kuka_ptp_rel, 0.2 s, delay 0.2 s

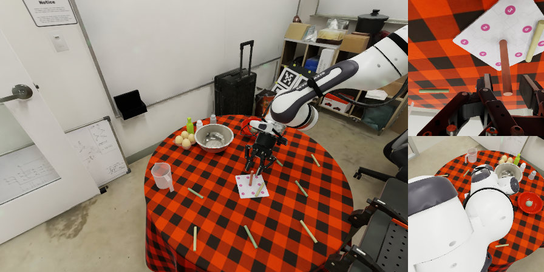R joints -51 57 42 -109 -1 141 -114, 579 11 83, -6 59 -81, -100 -9 0, 40. Camera 304 512 709, 59 -52 -62, -69 -73 -4

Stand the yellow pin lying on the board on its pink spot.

PTP_REL {A1 4.60, A2 -7.02, A3 -2.49, A4 -5.12, A5 -3.54, A6 4.53, A7 6.19}
GRIP(40.2)
